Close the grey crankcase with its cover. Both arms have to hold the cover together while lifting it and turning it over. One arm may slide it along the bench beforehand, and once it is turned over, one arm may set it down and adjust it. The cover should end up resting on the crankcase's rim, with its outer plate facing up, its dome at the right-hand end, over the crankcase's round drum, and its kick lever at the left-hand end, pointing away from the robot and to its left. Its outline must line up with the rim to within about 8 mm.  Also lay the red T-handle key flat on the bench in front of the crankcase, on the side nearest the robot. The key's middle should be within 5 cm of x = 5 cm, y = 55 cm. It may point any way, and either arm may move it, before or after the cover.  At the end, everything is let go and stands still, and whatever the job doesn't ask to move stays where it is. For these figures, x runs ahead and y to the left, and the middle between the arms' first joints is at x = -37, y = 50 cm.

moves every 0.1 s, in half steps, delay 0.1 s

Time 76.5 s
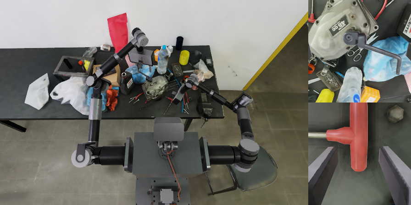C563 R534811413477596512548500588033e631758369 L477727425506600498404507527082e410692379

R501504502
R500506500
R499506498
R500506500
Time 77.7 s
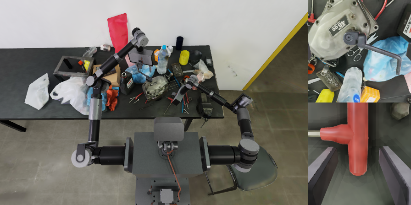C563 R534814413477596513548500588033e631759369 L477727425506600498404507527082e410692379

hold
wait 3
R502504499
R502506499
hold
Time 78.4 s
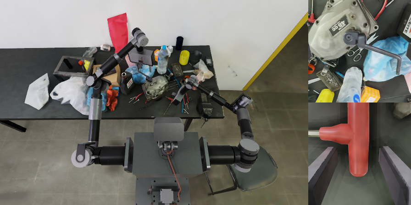C563 R534815413477596512548500588033e631759369 L477727425506600498404507527082e410692379

R500500500500500500467
R500500500500500500467
R500500500500500500487
R500500500500500500487
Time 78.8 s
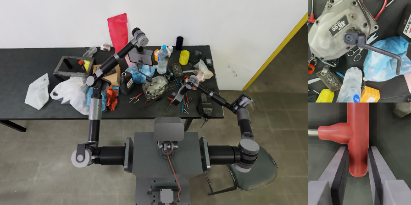C563 R534815413477596513548500588013e631759369 L477727425506600498404507527082e410692379

R500500500500500500487
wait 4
R499488498
R499476498
R498480501
R492484492500506500490
R488482486500510500490
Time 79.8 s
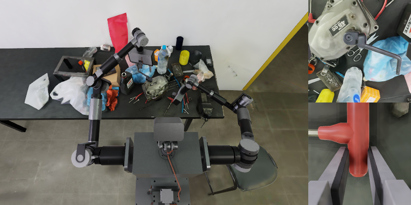C563 R534812412478597512549500587013e631758369 L477727425506600498404507527082e410692379

R488486487500508500490
R486490486500510500490
R484492483500514500490
R487492484500512500490
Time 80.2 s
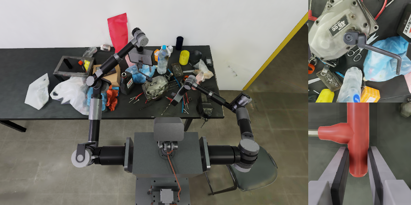C563 R531809409479597514557500582013e628758370 L477727425506600498404507527082e410692379

R487494484500512500490
R483494481500516500490
R484496483500512500490
R484498483501512502490
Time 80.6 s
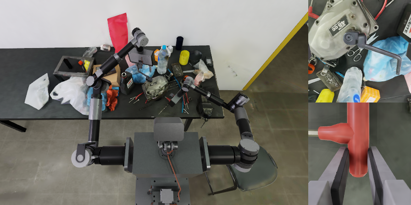C563 R527807405480597517566500575013e625759370 L477727425506600498404507527082e410692379

R483496481501516502490
R487498484500512500490
R486498482500512500490
R483500479500516500490
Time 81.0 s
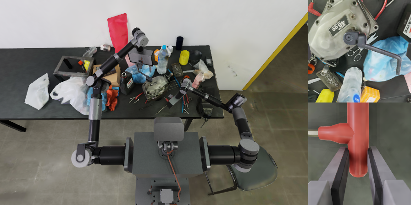C563 R525807402482596519573500568013e622760370 L477727425506600498404507527082e410692379

R484500483500512500490
R484500483500512500490
R483502481500516500490
R486502482498512501490
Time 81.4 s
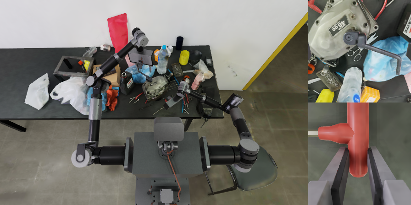C563 R522807398485596521581500559013e618762370 L477727425506600498404507527082e410692379

R486502482500512500490
R483504481500514500490
R484504483500512500490
R488504486500512500490
